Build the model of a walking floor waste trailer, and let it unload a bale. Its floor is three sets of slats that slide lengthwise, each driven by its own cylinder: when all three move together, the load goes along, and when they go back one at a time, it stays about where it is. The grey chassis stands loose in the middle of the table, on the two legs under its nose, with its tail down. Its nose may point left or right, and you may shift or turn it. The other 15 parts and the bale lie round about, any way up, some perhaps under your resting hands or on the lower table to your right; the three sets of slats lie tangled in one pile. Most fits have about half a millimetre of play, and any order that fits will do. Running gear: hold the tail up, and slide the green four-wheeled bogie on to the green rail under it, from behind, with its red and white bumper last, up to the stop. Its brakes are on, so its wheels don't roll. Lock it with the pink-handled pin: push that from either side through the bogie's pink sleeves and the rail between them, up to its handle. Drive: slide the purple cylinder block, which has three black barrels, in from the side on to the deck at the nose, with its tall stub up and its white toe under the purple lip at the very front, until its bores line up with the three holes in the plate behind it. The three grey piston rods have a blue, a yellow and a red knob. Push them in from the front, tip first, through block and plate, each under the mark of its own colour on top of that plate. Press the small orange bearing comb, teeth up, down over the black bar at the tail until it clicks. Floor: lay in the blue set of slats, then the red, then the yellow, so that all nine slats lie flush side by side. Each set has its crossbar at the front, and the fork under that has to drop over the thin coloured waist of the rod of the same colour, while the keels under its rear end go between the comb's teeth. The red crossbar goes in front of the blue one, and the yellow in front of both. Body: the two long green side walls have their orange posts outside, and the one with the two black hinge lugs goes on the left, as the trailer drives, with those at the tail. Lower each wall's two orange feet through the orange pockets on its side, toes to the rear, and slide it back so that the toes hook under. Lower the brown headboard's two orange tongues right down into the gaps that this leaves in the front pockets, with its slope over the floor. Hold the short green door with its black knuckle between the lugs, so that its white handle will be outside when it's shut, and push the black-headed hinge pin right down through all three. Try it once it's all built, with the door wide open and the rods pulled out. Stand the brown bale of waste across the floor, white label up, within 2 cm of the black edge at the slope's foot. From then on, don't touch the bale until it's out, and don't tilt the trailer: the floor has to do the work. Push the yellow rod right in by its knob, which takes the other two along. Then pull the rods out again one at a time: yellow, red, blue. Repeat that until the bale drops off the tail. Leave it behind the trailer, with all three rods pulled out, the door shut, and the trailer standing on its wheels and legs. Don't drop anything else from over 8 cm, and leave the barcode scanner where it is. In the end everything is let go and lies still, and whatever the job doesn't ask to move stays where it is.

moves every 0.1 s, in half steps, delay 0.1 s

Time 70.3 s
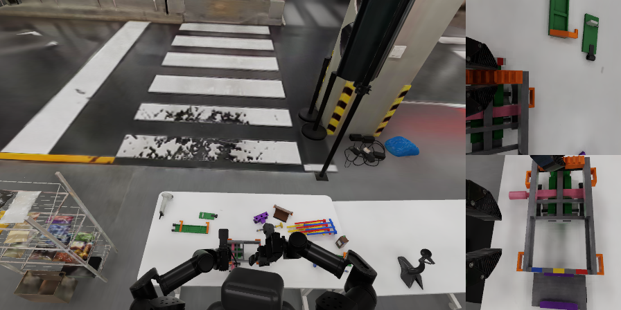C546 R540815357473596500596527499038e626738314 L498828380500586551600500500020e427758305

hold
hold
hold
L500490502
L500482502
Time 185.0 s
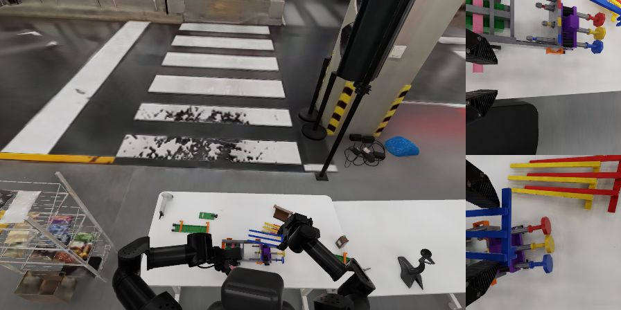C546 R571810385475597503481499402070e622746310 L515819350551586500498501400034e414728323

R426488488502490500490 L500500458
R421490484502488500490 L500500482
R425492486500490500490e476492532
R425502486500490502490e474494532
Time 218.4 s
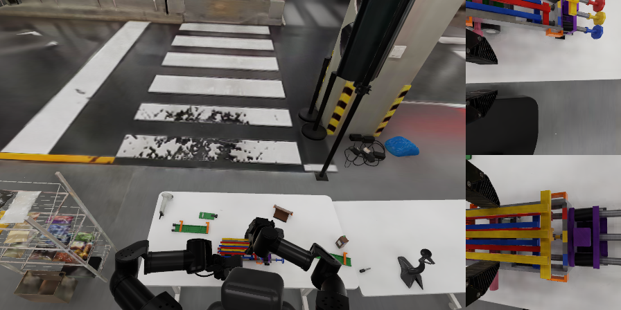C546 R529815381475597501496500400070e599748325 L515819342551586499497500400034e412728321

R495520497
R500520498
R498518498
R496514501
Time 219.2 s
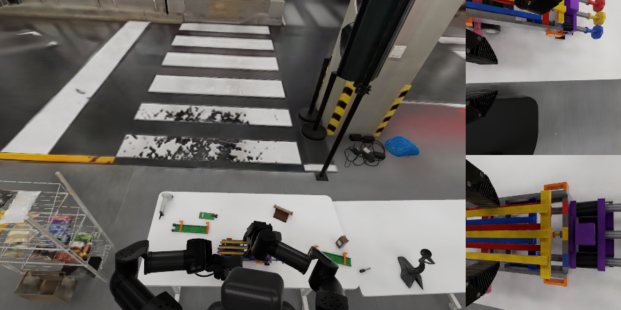C546 R528822380475597501497500400070e597751323 L515819342551586499497500400034e412728321

hold
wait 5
R500504500
R500510502
R500512500
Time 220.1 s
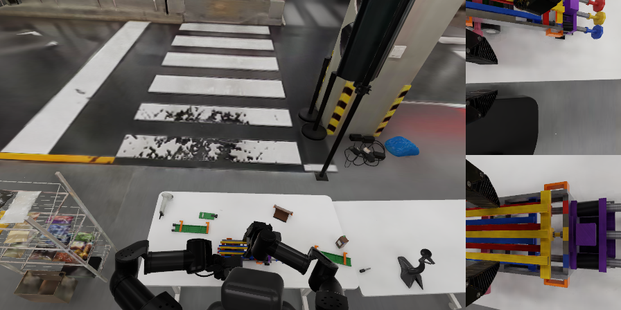C546 R527823380475597501497500400070e597752323 L515819342551586499497500400034e412728321

R500514500
R500514500
R502514500
R502506500
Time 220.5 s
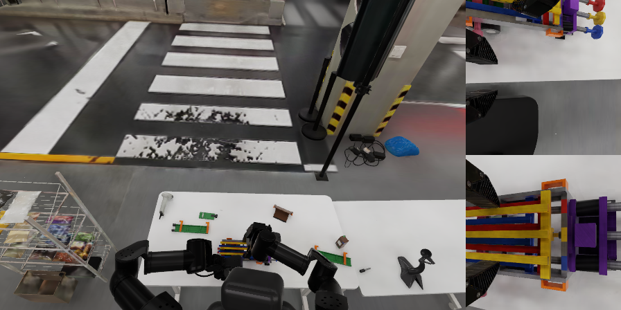C546 R527826380475597501497500400070e596752322 L515819342551586499497500400034e412728321

hold
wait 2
R500504500
R500510500
R502512500
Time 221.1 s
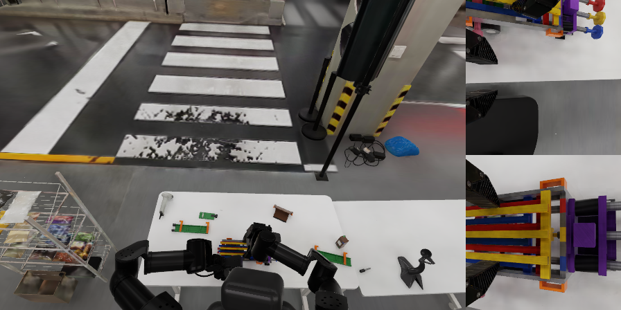C546 R527827381475597501497500400070e596753322 L515819342551586499497500400034e412728321

R502512498
R502512500
R500514500
R500508500
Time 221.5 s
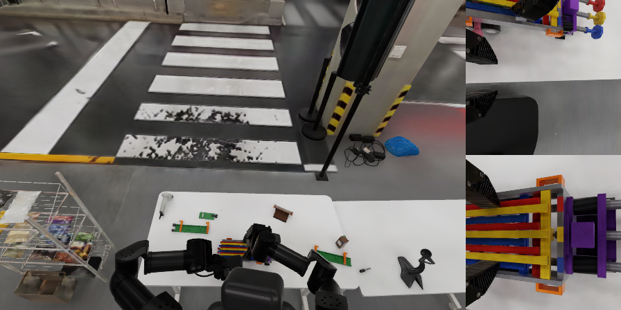C546 R528829381475597501497500400070e596753322 L515819342551586499497500400034e412728321

R500504498
R500500500
hold
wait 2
R500500500500500500523
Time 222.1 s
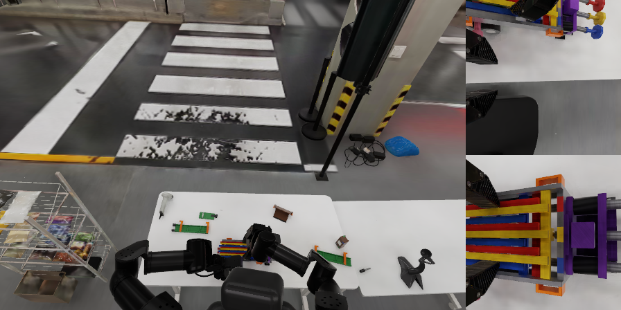C546 R527829381475597501496500400070e596753322 L515819342551586499497500400034e412728321

R500500500500500500523
R500500500500500500521
R500500500500500500511
R508472499
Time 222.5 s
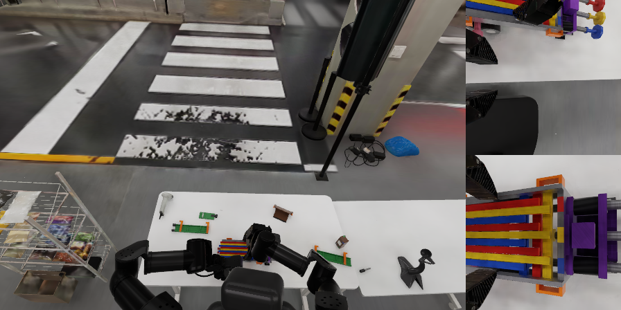C546 R527829381475597501496500400090e596753322 L515819342551586499497500400034e412728321

R516444498
R515456504
R505484503
hold
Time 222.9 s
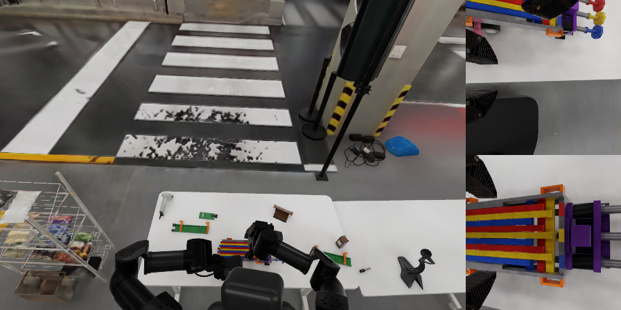C546 R529822381474597501497500400092e599751323 L515819342551586499497500400034e412728321

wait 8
L479496521507510507500
L455492540514522512500
L459490540512518511500
L456494536512518511500
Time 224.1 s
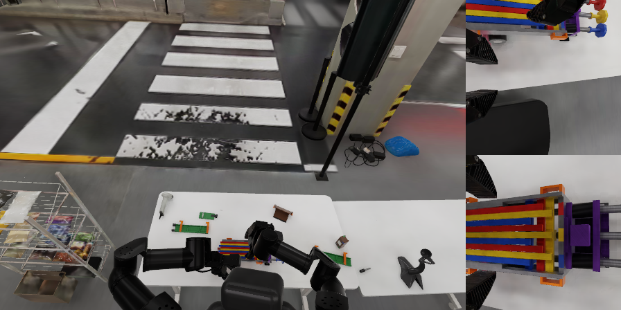C546 R529822381474597501496500400092e599751323 L510818347546589499488505401034e411724322

L451494541514524512500
L458496536512516511500
L458498536512516511500
L451500541514524514500
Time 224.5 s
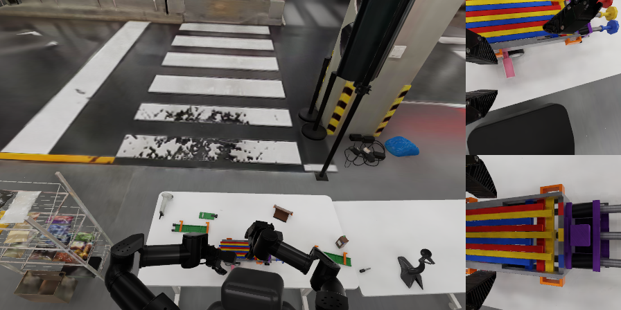C546 R529822381474597501496500400092e599751323 L502817354539592501474512404034e409719323

L457500538512518513500
L458502536510518511500
L449504541514524512500
L454504536512516511500
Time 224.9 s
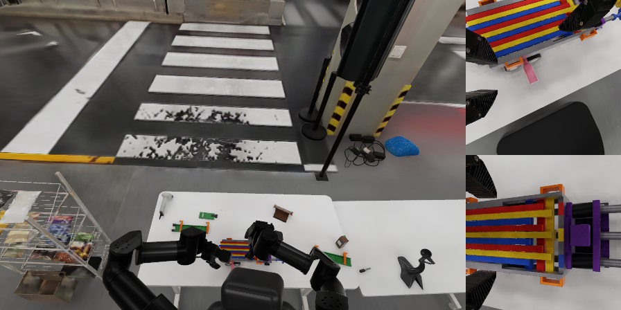C546 R529822381474597501496500400092e599751323 L493817362532595504458518411034e409714324

L456508534510516511500
L451508543514524514500
L458508536512518513500
L460508534510518511500
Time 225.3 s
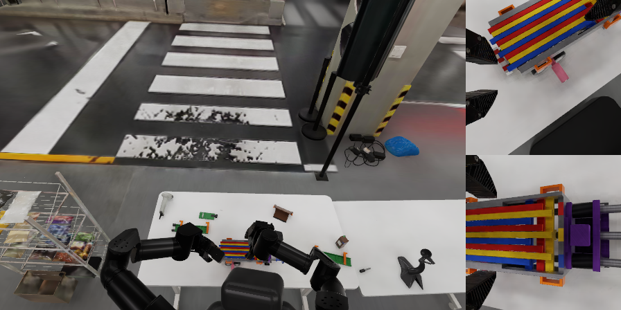C546 R529822381474597501496500400092e599751323 L484819370525596509444522420034e408711324

L453510543514524512500
L457508538512516511500
L458508534510516511500
L451508543514524514500
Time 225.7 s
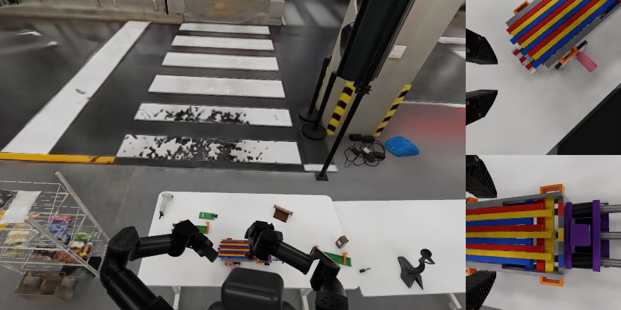C546 R529822381474597501496500400092e599751323 L476820377519597513432523430034e408709324

L459506538512518513500
L458506536512518511500
L453508543514524512500
L456508536510516511500
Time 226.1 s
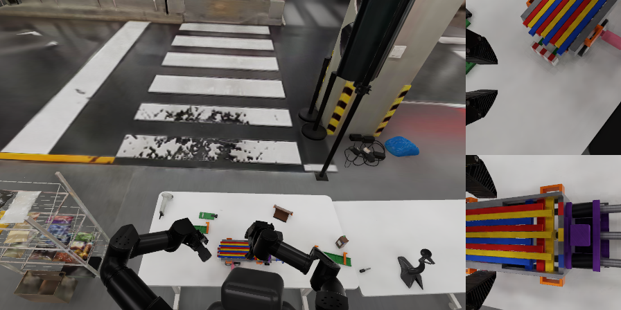C546 R529822381474597501496500400092e599751323 L467822385514597520420523444034e408708325

L460508536510518511500
L454508545514524514500
L458506536512518513500
L458508536512518511500
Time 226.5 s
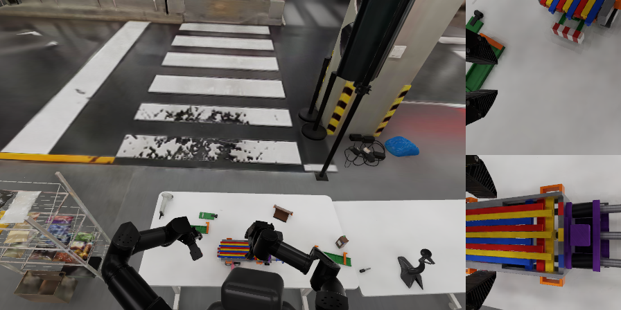C546 R529822381474597501496500400092e599751323 L458823393509596527411520458034e410707326

L453510543514524512500
L456508536510516511500
L460512536510516511500
L456516544514524514500
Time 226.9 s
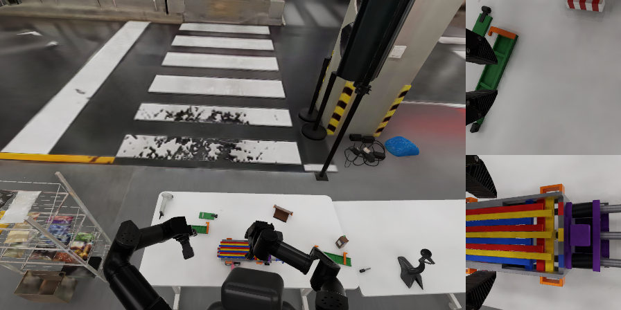C546 R529822381474597501496500400092e599751323 L450825400506594534405516472034e411706327

L458516532512518513500
L458520530510516511500
L458524536512520511500
L458522532510518511500
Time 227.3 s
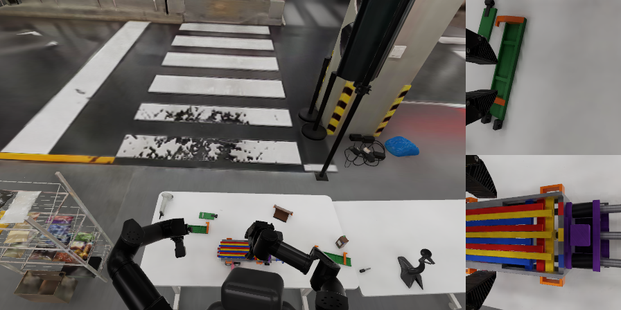C546 R529822381474597501496500400092e599751323 L442828408504591542401510488034e413707329

L474514516505510507500
L482510515505508505500
L482512517505510505500
L480514515505508505500
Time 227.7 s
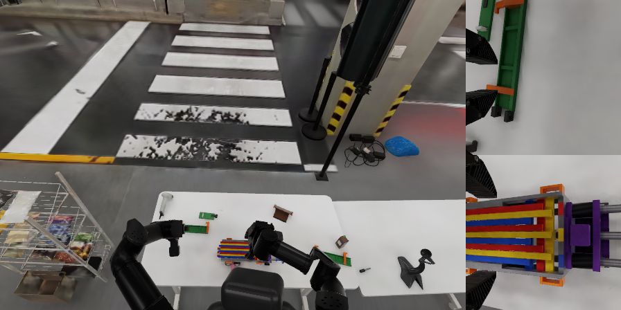C546 R529822381474597501496500400092e599751323 L437831412503589546400505497034e415709331

L484510514505506505500
L487510510505506503500
L491508509503506504500
L489508508503506504500
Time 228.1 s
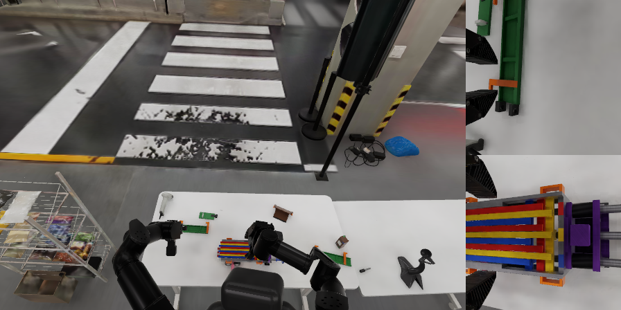C546 R529822381474597501496500400092e599751323 L433833415503587548400502502034e416711331

L491506509503506504500
L489508508503504504500
L497504506
hold
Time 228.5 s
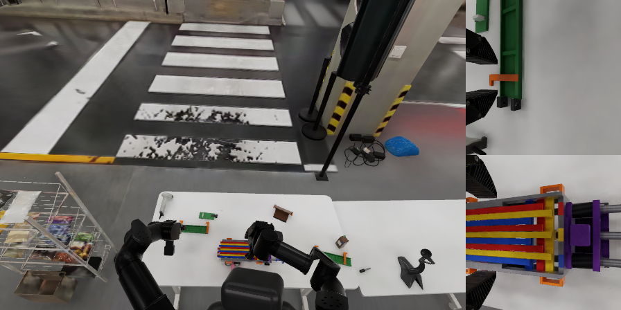C546 R529822381474597501496500400092e599751323 L431834417502587550400500505034e418712332

hold
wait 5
L499520508498502500500
L498534516
L496534517
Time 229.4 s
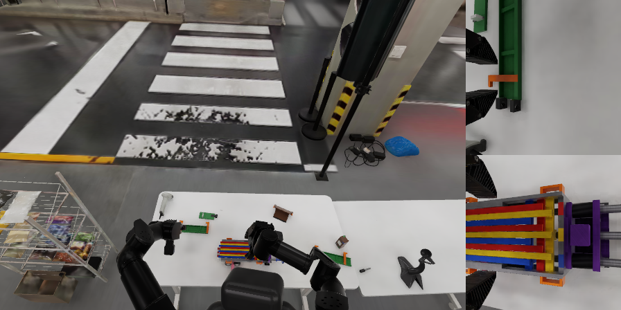C546 R529822381474597501496500400092e599751323 L432836418503587549400500506034e420714333

L494528515
L498522514
L500518512
L499510506
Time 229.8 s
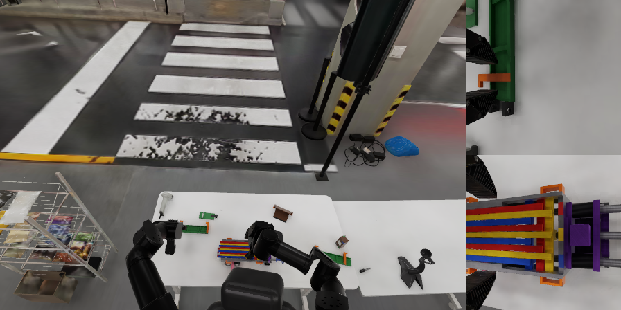C546 R529822381474597501496500400092e599751323 L432842421503587549400500506034e425720335

L499508506
L499510508
L501512508
L501512508
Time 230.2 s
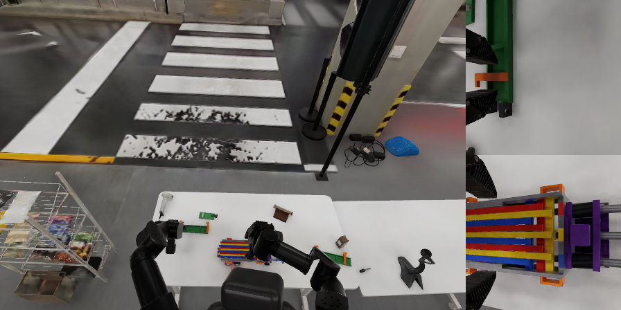C546 R529822381474597501496500400092e599751323 L431844422503587549400500506034e428723335

L501510506
L501504504
hold
hold
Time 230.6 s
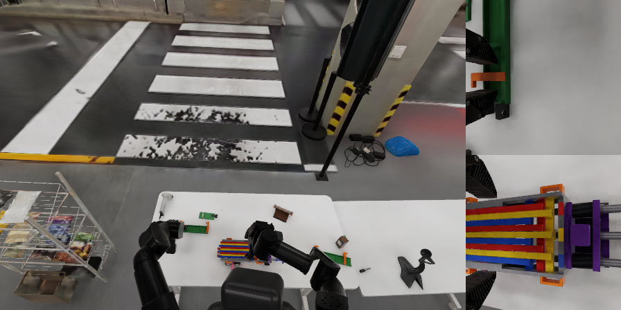C546 R529822381474597501496500400092e599751323 L431845423503587549400499506034e430725336

hold
hold
L500500500500500498466
L500500500500500498466
L498500500500500500476
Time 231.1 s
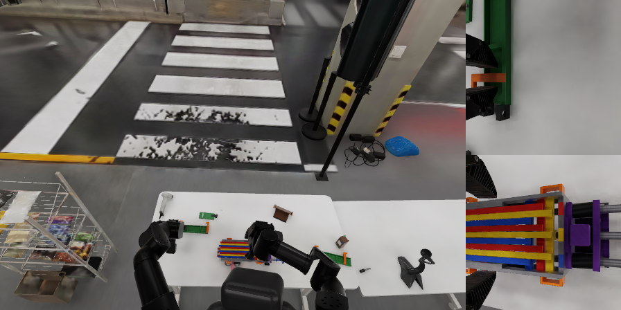C546 R529822381474597501496500400092e599751323 L432845423503587549400500506019e430725336

L500500500500500500490
L500500500500500500490
L500500500500500500490
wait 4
R479462495513490504460 L500474498
R458424488523482509460 L501448496498500498490
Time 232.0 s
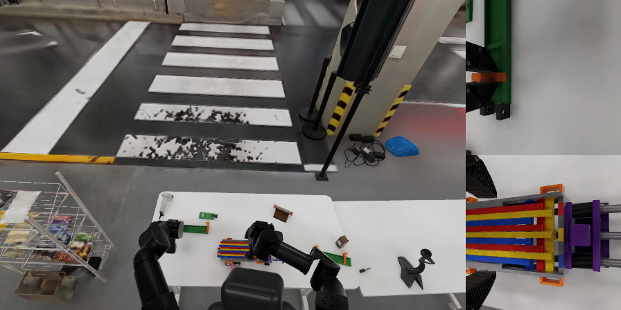C546 R529821380474597502497502400090e599751323 L432845423503587549400500506012e429724336

R441418484530476510460 L518426481489498493490
R441432484532476510462 L537422463481498491490
R447456483527480508477 L546436453478498487490
R455476482521482509486 L546454453478498487490
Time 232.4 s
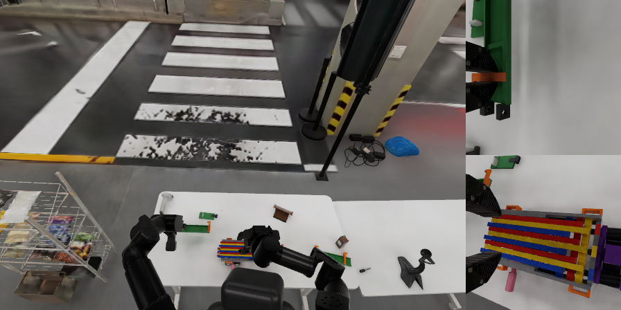C546 R519807378467593518511522403042e603750321 L436832417506592540400505504012e423712336

R463486483517484508495 L540470454480496489490
R464486487519484506500 L540476454480496489490
R458486486523482507500 L541480448478496487490
R464490485519484507500e503514479 L537484457480496489490
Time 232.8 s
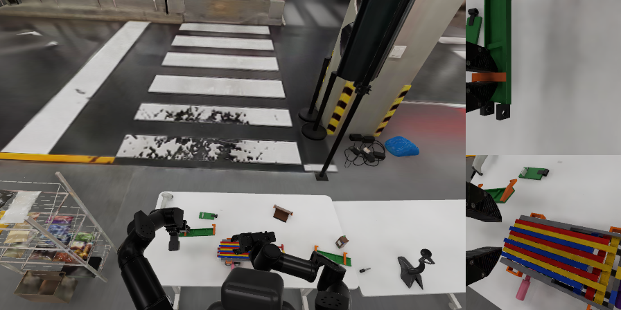C546 R511803376460587527520537410034e605752318 L444827406514596525401514500012e421705335

R465492483517484506500 L537484459480496489490
R460488487521484507500 L542484452476496487490
R464490487519486506500 L539484458480498489490
R465504483517486506500 L537488459480498489490
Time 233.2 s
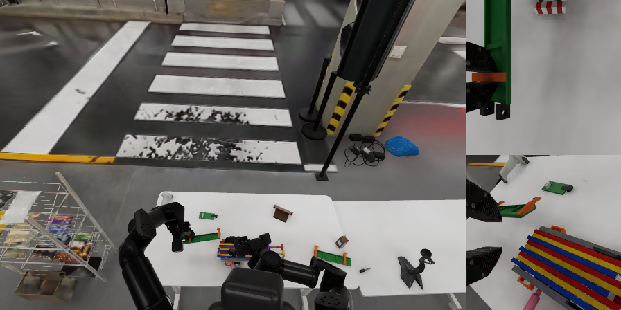C546 R503800374452581534528551419034e606754315 L452824395522597509403522494012e422704336

R462510487519484507500 L538492454478496489490
R466518484517484506500 L539496458480496489490
R485514492508492501500 L519498477489498495490
R489518493506494501500 L516504482491498495490
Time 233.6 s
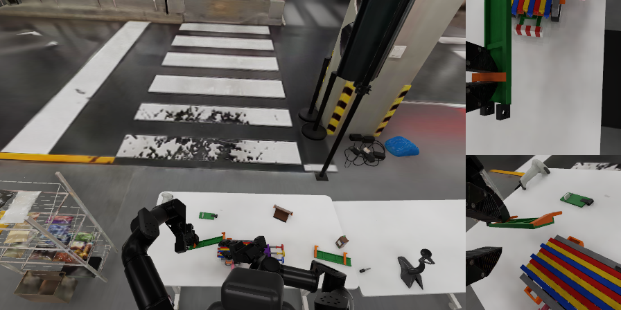C546 R496801371445574539533562429034e606755312 L459823387529596497405528488012e425705338

R483520496508494503500e498512484 L517508479491498495490
R485526492508494503500e498514482 L519510477491498495490
R485520494506494503500 L516508482491498495490
R489516495506494501500 L512506484494500497490
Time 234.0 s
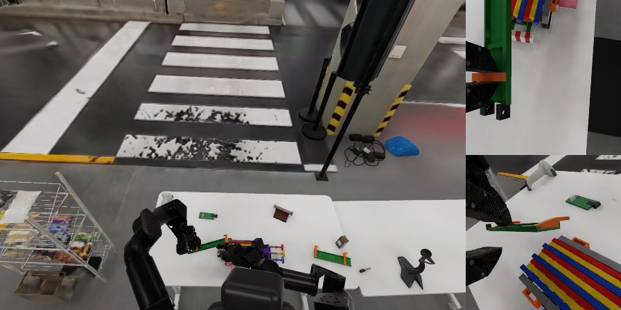C546 R493805370442571541535567434034e606757310 L463824382532594491406531485012e426707338

R492514497 L509506489495500497490
R491514495504498501500 L509504489495500497490
R490510497505496503500 L511504488494498497490
R489512495504496501500 L511504490494498497490
